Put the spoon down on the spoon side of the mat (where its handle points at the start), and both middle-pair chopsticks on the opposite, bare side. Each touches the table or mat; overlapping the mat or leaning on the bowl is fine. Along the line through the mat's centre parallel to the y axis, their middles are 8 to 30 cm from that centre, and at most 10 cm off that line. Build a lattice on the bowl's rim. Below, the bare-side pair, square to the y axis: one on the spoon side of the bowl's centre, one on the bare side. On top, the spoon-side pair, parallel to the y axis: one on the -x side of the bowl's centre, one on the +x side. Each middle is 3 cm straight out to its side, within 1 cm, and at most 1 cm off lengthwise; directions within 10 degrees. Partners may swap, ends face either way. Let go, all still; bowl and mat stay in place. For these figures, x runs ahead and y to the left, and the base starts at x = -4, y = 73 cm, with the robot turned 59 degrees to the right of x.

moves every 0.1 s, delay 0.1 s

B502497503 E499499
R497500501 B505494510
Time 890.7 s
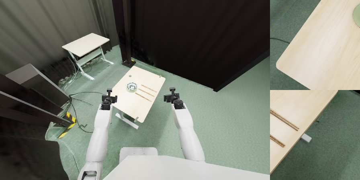C555 R587681362507560580599485503089e580653210 L443684360491561579599515500090e453653209 E500555

R496500501 B507491516
R497500501 B509489518
B510489519
B511488519
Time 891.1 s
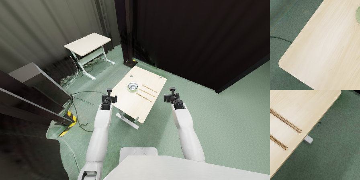C555 R584679361506560580599485503089e578650209 L439682358490561579599515501090e451650207 E500555

B511488518
B511488518
B510488519
B510488519
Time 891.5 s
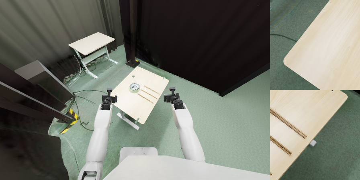C555 R587681361508560580599485502089e578653209 L442684360491561579599515499090e451653209 E500555

B510488519
B510488518
B511488518
B511488518
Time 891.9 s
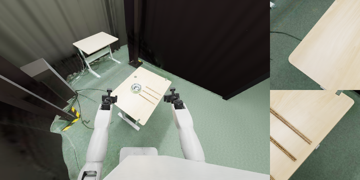C555 R585675361506560580599485504089e580647209 L441678358490561579599515501090e453647207 E500555

B511488518
B510488519
B510488519
B510488519
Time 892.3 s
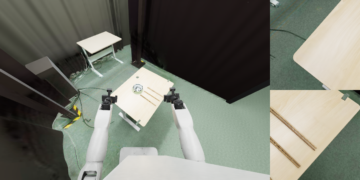C555 R585680364507560580599485503089e579651212 L441682362490561579599515500090e452651210 E500555

B510488519
B510488518
B510488518
B510488518
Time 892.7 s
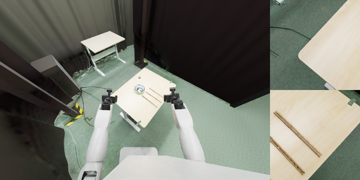C555 R588680364506560580599485504089e584651212 L444682360489561579599515502090e456651209 E500555

B511488519
B511488519
B511488519
B510488519
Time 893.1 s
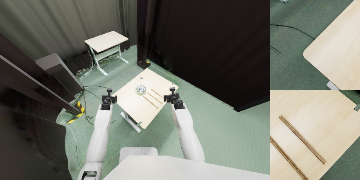C555 R588680364506560580599485504089e584651212 L444682360489561579599515502090e456651209 E500555

B510488518
B510488518
B510488518
B510488518
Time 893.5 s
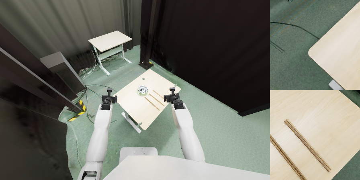C555 R588681367506560580599485504089e583653215 L444684363490561579599515501090e456653212 E500555

B510488519
B510488519
B510488519
B510488519
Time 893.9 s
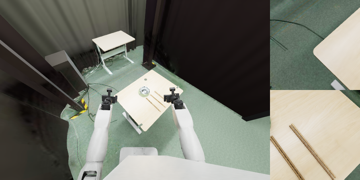C555 R582678357507560580599485503089e575649205 L437681355491561579599515500090e448649204 E500555

B510488518
B510488518
B510488518
B510488518
